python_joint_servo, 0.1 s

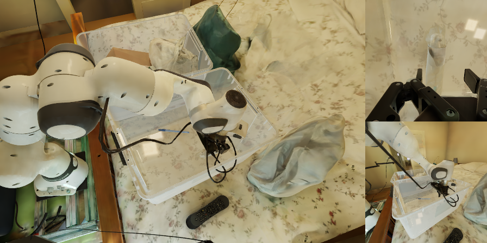R joints -9 32 4 -105 -4 132 -11, 625 -55 17, -8 -2 -100, -18 98 0, 70. Camera 401 -362 908, 12 45 -89, 97 -26 0
arm.servo_j([-0.152, 0.560, 0.076, -1.832, -0.067, 2.311, -0.198])
arm.gripper.move(0.070)

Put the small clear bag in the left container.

arm.servo_j([-0.155, 0.587, 0.074, -1.829, -0.080, 2.327, -0.223])
